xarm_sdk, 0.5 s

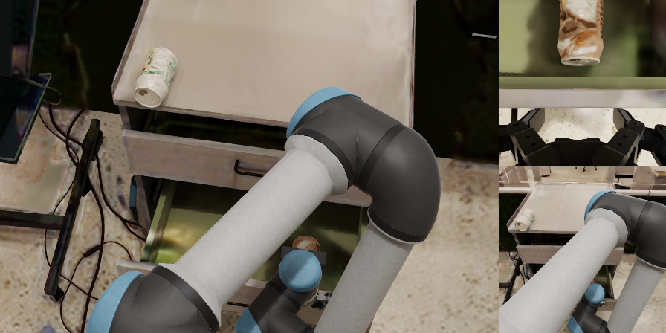R 416 -80 391, 24 -1 -97, -6 -100 0, 82. Camera -247 -56 1764, 59 7 -80, 12 -99 0
arm.set_servo_cartesian([415.6, -79.7, 390.8, 179.9, -13.7, -3.2])
arm.set_gripper_position(817)

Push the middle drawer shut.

arm.set_servo_cartesian([532.1, -85.9, 391.2, 180.2, -31.0, -3.3])
arm.set_gripper_position(818)
